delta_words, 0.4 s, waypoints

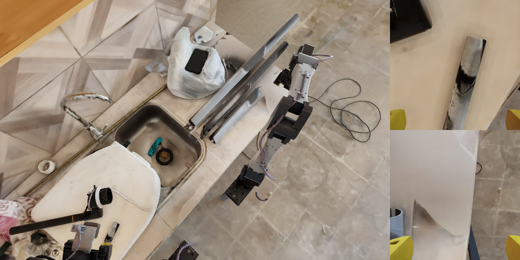R 414 931 542, 14 98 15, 80 -2 -60, 65. L -318 825 -84, 3 94 35, 99 1 -13, 70. Camera 1071, 0 94 34, 100 0 0

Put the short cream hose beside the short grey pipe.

R right 7 up 8 near 7 tipaway 1 ccw 2 open 1 L down 22 near 8 tipnear 1 cw 11 tipright 1 close 5
